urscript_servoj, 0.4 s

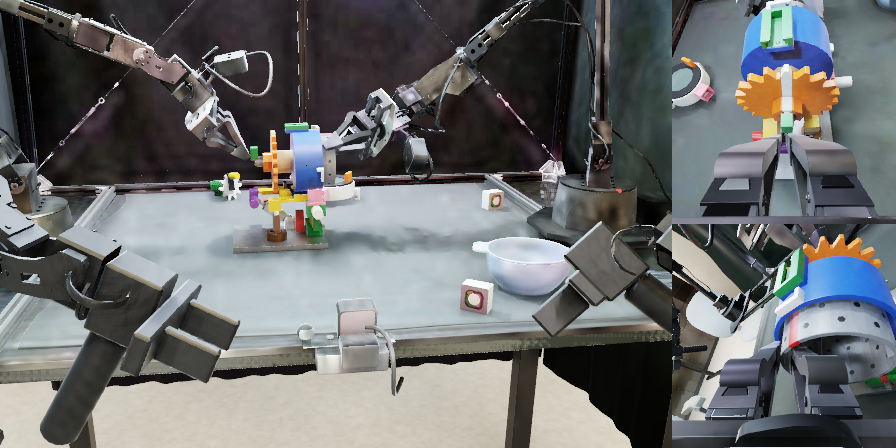R joints -26 6 37 -80 -53 -81, 38 -17 170, -46 83 -32, 68 10 -72, 3. L joints 9 -25 49 2 22 10, 64 130 156, 13 -68 -72, -99 -2 -16, 0. Camera -1022 106 369, 95 -11 -30, -12 -99 0
servoj([-0.4557, 0.1040, 0.6500, -1.3876, -0.9167, -1.4155]) # right
rq_move(240) # right
servoj([0.1624, -0.4420, 0.8585, 0.0388, 0.3925, 0.1719]) # left
rq_move(255) # left

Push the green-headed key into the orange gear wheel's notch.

rq_move(255) # right
servoj([0.1542, -0.4100, 0.8234, 0.0381, 0.3904, 0.1681]) # left
